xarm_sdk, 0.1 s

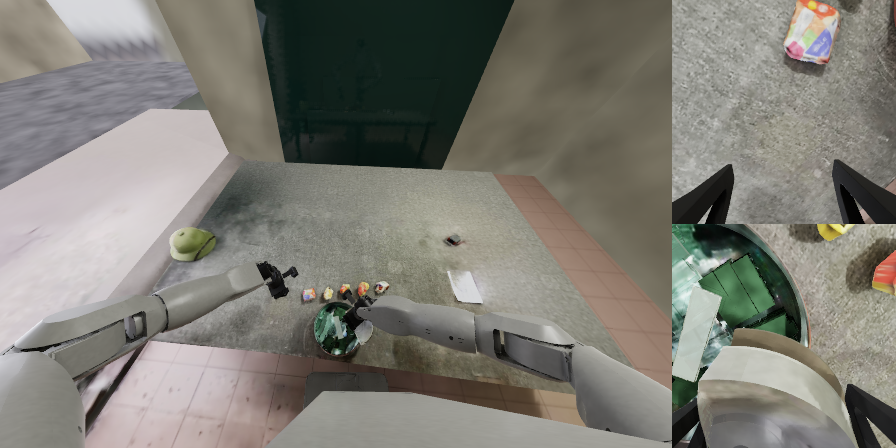R 379 -27 125, 11 9 -99, 63 -78 0, 86. L 483 323 161, 6 -12 -99, -86 -52 1, 66. Base. Camera 158 60 1047, 63 1 -77, 1 -100 0
right.set_servo_cartesian([378.7, -27.3, 125.1, 179.9, -8.0, 38.7])
right.set_gripper_position(813)
left.set_servo_cartesian([482.8, 322.5, 161.5, 179.3, -7.7, -58.8])
left.set_gripper_position(627)
base.move(0.0, 0.0, 0.0)

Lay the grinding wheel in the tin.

right.set_servo_cartesian([370.2, -4.8, 119.8, 179.8, -7.1, 39.1])
right.set_gripper_position(434)
left.set_servo_cartesian([482.8, 322.6, 161.4, 179.3, -7.7, -58.8])
left.set_gripper_position(634)
base.move(-0.1, -0.2, 0.0)
